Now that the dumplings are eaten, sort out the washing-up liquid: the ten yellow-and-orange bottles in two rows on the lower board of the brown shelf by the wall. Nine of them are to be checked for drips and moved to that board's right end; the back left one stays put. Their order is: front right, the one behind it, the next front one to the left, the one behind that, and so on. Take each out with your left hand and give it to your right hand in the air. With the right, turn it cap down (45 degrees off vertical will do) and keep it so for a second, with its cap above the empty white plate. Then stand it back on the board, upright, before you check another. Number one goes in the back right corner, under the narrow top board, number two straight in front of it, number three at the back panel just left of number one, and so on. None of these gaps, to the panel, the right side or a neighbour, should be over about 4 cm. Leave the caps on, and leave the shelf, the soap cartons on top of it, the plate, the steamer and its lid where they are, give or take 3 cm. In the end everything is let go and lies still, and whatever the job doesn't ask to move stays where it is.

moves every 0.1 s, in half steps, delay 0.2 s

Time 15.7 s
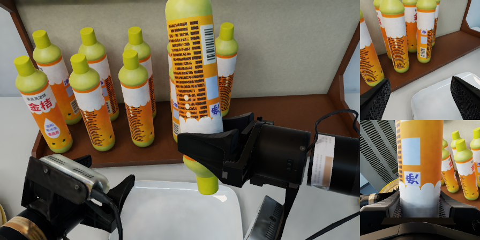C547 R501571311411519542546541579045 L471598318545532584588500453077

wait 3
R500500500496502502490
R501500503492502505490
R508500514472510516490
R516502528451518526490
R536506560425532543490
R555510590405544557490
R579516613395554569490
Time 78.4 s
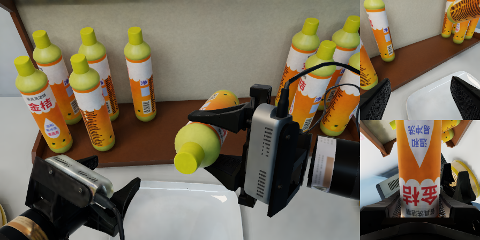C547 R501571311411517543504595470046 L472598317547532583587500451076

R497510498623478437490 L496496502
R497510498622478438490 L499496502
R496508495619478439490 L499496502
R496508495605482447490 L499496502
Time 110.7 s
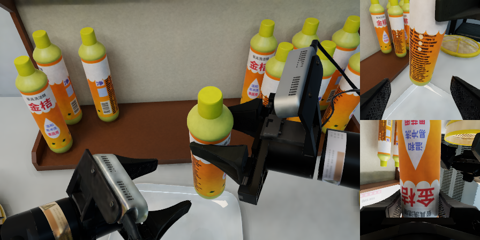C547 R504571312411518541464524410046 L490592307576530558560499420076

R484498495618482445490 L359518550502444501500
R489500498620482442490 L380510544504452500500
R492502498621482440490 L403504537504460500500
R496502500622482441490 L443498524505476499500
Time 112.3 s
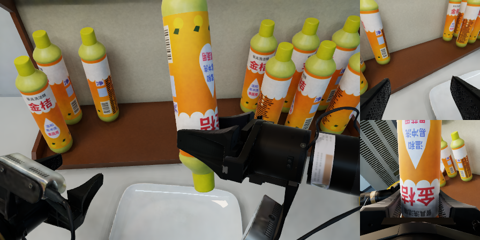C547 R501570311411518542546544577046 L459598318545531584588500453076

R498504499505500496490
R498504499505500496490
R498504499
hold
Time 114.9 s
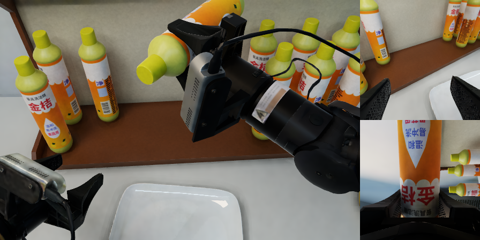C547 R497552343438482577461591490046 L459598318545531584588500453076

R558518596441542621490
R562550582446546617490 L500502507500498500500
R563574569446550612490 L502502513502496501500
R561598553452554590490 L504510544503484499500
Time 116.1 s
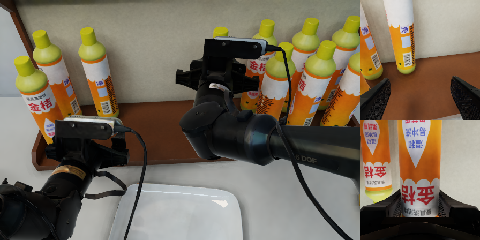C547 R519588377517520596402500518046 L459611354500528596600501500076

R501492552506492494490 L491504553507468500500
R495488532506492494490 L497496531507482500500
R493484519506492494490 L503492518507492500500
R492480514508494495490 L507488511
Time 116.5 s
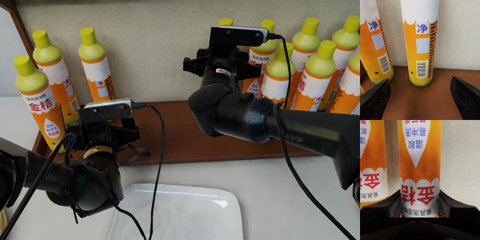C547 R521590386518521596402500518046 L456615364478525594598502522076

R494480510507494497490 L509486508
R495480511507494497490 L512484507
R497482510508494495490 L512484507
R495482509507494497490 L512486507
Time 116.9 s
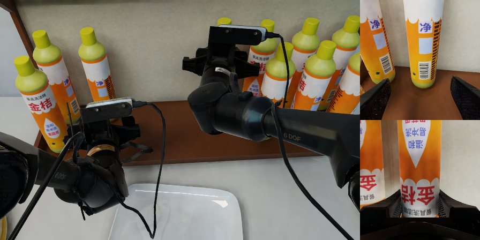C547 R521590386517520596402500517046 L456615364477524594597502523076

R497486505504496498490 L509488505
R498492503 L505492503
R500496500 L503494502
R500496500 L502496501
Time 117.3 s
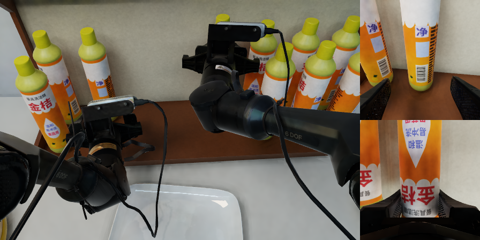C547 R520588387515518597401502515046 L457614365478523595597501523076

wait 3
R501500498 L499498506
R501502498 L497498512
R502514497 L492498537
R503526495 L488502558
R501536494 L481508577
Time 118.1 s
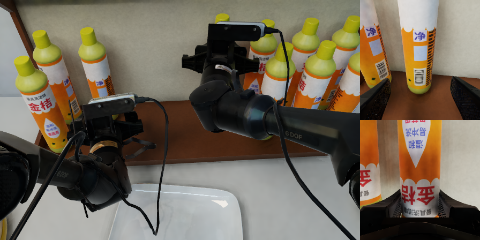C547 R520588387515518597401501515046 L458612367478521595597500523076

R504542493 L479514585493502500500
R506538494 L483516567493502500500
R506532494 L488516547493502500500
R506524494 L495516523495502501500
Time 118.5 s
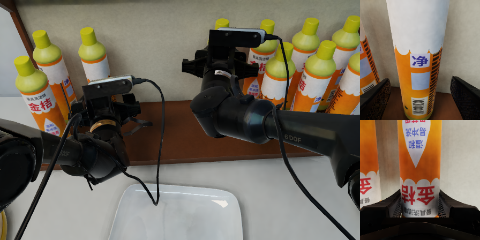C547 R520592387513518598401500513046 L455612380477521595597500523076

R507522497 L498514511
R507522497498504496527 L498514503495502501460
R508522495498504496527 L496514502495502501460
R508522495496504495521 L496512502496502500460
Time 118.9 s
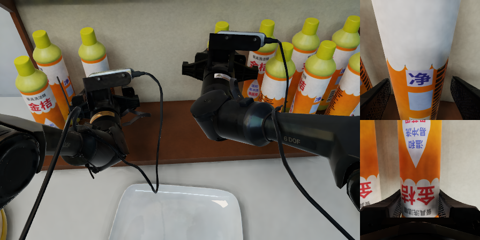C547 R520591387513517598401500513050 L454612383478521595597500523062

R503538495490502497500 L499512502496502500460
R500548496490500497500 L500512500496500500460
R498544496490500497500 L498512499496500500460
R498538496490500497500 L498510499497500501460
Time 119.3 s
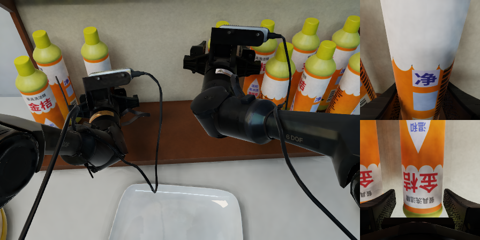C547 R521589387515514598401500515071 L454612383478522595597501522042

R497526498494500499500 L498510499497500501460
R496512491 L499502497
R495504485 L499492497
R491494457 L501468494
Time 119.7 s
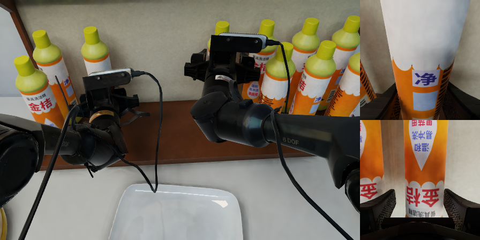C547 R521593386516517597401501516071 L454612383478522595597501522042

R486480431 L501444491
R484460415507498504500 L507438474
R487448413510498506500 L508434460505498499490
R499410441526490511500 L512436437512496500490
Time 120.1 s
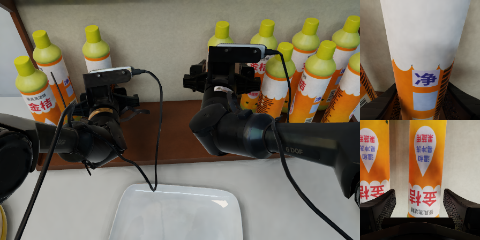C547 R519593375515519597401504514071 L454612381479530593598503521042

R507374469541484513500 L523438420516498500490
R510330480557466518500 L535436411519506500490
R514302481566454519500 L542438408521512496490
R507308458564442518513 L558438411522528495490
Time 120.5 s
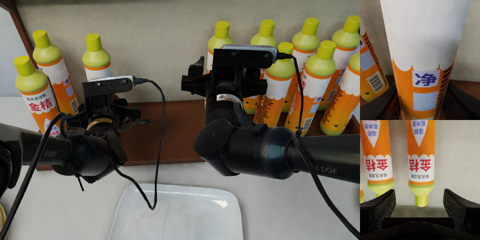C547 R519578369505503600400496505071 L458612369480533592598505519042

R496324434557432514513 L577436416524544496490
R481368404542424504506 L589430423524554496490
R474400386530420497500 L596426427523558493490
R469450369516420486500 L594396431522556490490
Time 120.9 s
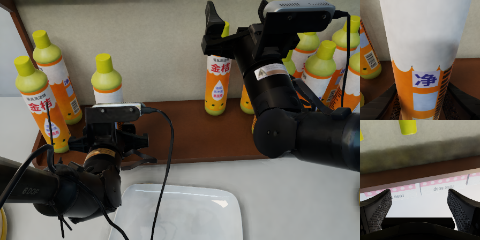C547 R520549361472470591406491468083 L467612353500533594600504499042

R470484357504422479500 L589366435523554488490
R476530350491428469500 L591360436524554487490
R483562347481434463500 L592366434525554485490
R499600352470444454500 L602396421524562484490
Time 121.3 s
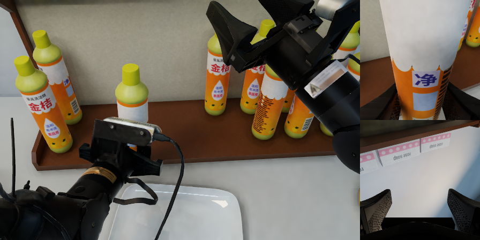C547 R516543338433470568429501430083 L481605341529534589595502468042

R510624356462452447500 L610420408521570485490
R522624382462468451500 L618430398520574482490
R528614404466480456500 L624430393519576481490
R525576443478490470500 L610424408519566476490
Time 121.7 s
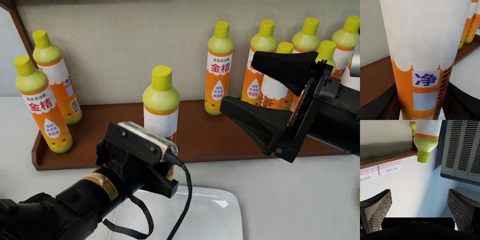C547 R516560313411501546454502411083 L496601327559535573578501437042

R518542471487496483500 L593420423518556474490
R512516491495502492500 L567420452517538473490
R507502500 L547422472516524474490
R505498503 L535424489514514473490
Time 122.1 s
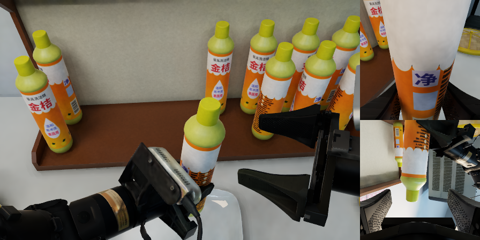C547 R519571305410517540459499409083 L508601314578534552555501417042

R506498506 L528426496513508475490
R506498506 L525426497513508475490
R504498505 L524426498515506476490
R504498505 L524426498515506476490
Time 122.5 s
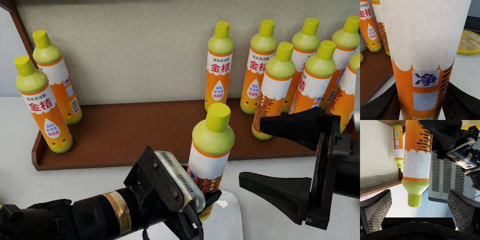C547 R519571305410517540459499409083 L509601312580534550553500415042

R502498504 L524426498515506476490
L520432498513506478490
L514446497511504481490
L508464498506502487490
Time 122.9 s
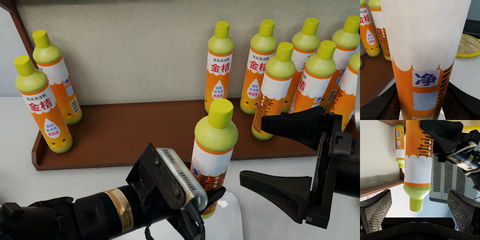C547 R520571305411517541458499409083 L511596313583528549551500414042

L503484499501500494490
L500496500
hold
hold
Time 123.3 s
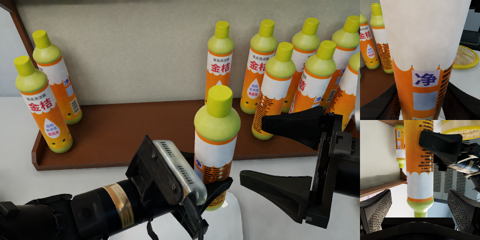C547 R520571305411517541458499409083 L512592312584522549550500414042

hold
R496500502
R490500505
R466500514
R443502524
R430504535
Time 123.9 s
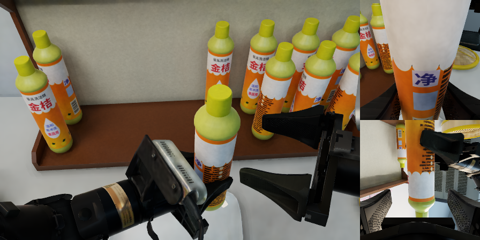C547 R519570306411517542457498410083 L513592312584522549550499414042

R428504538
R445502530
R463502519
R479500508503498499460
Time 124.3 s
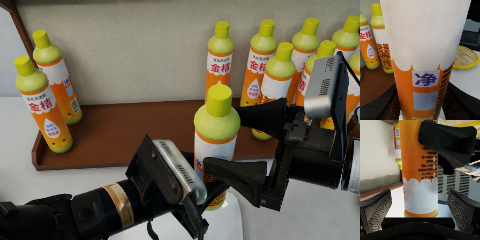C547 R508571311411518542457498410083 L513592312584522549550499414042

R486500503503496499460
R490500501503496499460
R492500502501498498460
R492500502501498498460
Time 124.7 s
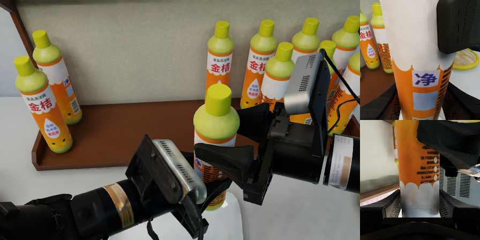C547 R506571312411517542457498410047 L512592312584522549551499414042

R492500502501498498460
R495500504501498498460
R496500502500498500460
L502502497
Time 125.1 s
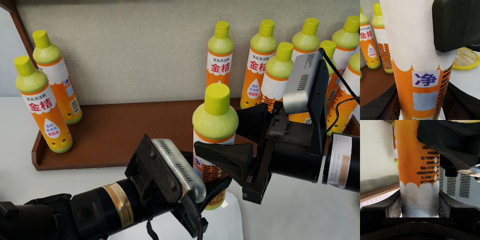C547 R506571312411518542457498410046 L512591313584522550551499414042

L503502495
L503502495502502501536
L503500495502502501536
L502502497502502501529
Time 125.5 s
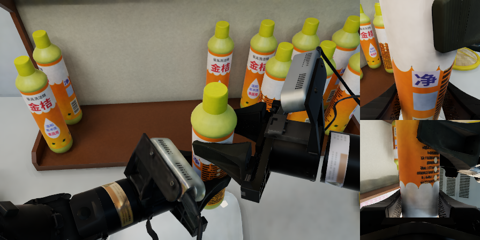C547 R505572313411518542457498410046 L512591313584522550551499414048

R499484495 L495520504497498505509
R496470491506498509490 L490532508492496509500
R496470491506498509490 L491532506492496509500
R498472492505498508490 L491530506493496508500
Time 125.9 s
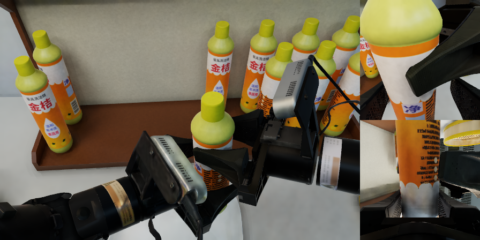C547 R506576313412523542456498410046 L514587312586516548549501413076

R497480493504496505490 L493524503494498506500
R496488495 L493518500495498504500
R498494499 L479510492
R500496500 L466504482
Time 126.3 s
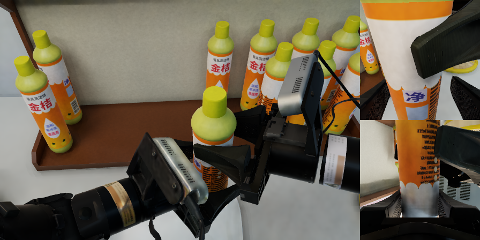C547 R506573313411519542457498410046 L513589312585520549550500413076

R500496500505500499490 L441494466
R497496501509498496490 L424482456
R494496499529496487490 L407484465501492498500
R488496497548492478490 L400488476501484498500
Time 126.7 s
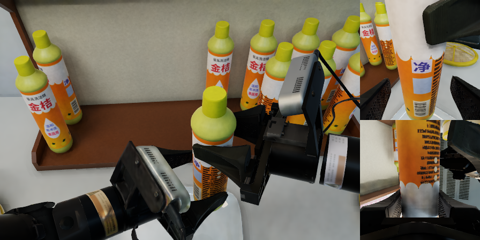C547 R505573312411519541458502409046 L502591308583523551552500415076

R484498495578488463490 L383500504500470500500
R482496499598486454490 L370510526499458502500
R486498501611486448490 L358518538496450502500
R487500502616486444490 L352520543495448504500
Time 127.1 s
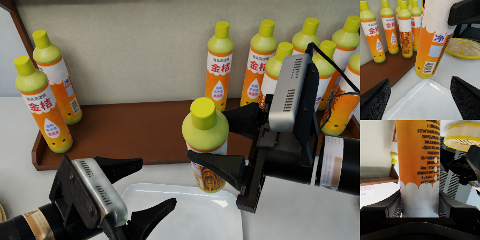C547 R503572310410518540469539413046 L484593309573526563565500424076

R492504505619484443490 L369518538496454502500
R497504505620484442490 L390514531496460502500
R499504506621482443490 L429506520500474500500
R500504507622482441490 L458504512500484500500
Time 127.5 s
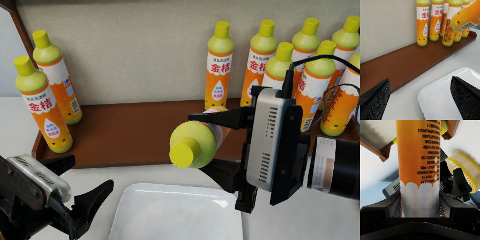C547 R501571310410518541497589454046 L460597317550531581585501447076

R501504505622482441490 L482502503501494498500
R501506505622482441490 L496500500
R500508504622482441490
R501508503621482440490 L504496498
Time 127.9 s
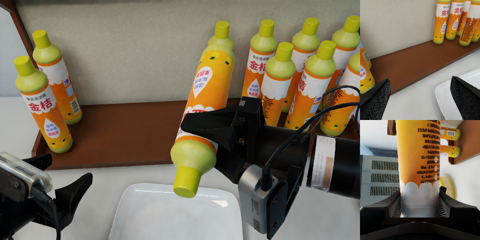C547 R501571310411517542527594519046 L454598318544532584589500454076

R501508503604484448490 L503496499
R501508503588488455490 L503496499
R501506503558492470490 L503496499
R501508503536496480490
